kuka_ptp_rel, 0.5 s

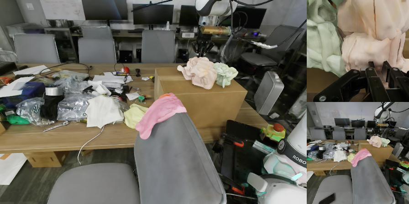R joints -16 11 -26 -110 6 121 11, 457 -389 380, 0 0 -100, 82 57 1, 17. Camera 303 507 665, 37 -73 -58, -88 -47 3

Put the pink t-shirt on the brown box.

PTP_REL {A1 0.35, A2 -1.75, A3 -0.23, A4 3.42, A5 -1.61, A6 -5.10, A7 1.56}
GRIP(49.7)
